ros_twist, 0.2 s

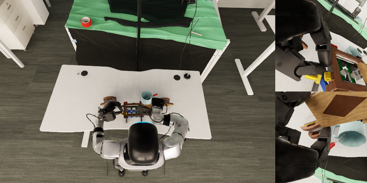R 306 -96 126, 1 1 -100, 100 4 1, 61, tips 0 45 133, -3 119 128, -44 44 62. L 292 120 112, -3 -74 -67, -88 34 -33, 0, tips 19 -79 124, 19 -81 127, -33 -36 59. Camera -133 37 1129, 50 -3 -87, -1 -100 2

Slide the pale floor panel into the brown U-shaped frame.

right_twist: {linear: {x: -0.001, y: 0.029, z: -0.003}, angular: {x: 0.00, y: 0.00, z: 0.00}}
right_gripper: {position: 0.017}
right_thumb: {thumb_x: 0.000, thumb_y: 0.000, thumb_z: 0.000}
right_index: {index_x: 0.000, index_y: 0.000, index_z: 0.000}
right_middle: {middle_x: 0.000, middle_y: 0.000, middle_z: 0.000}
left_twist: {linear: {x: -0.002, y: 0.000, z: -0.001}, angular: {x: 0.00, y: 0.00, z: 0.00}}
left_gripper: {position: 0.000}
left_thumb: {thumb_x: 0.000, thumb_y: 0.000, thumb_z: 0.000}
left_index: {index_x: 0.000, index_y: 0.000, index_z: 0.000}
left_middle: {middle_x: 0.000, middle_y: 0.000, middle_z: 0.000}
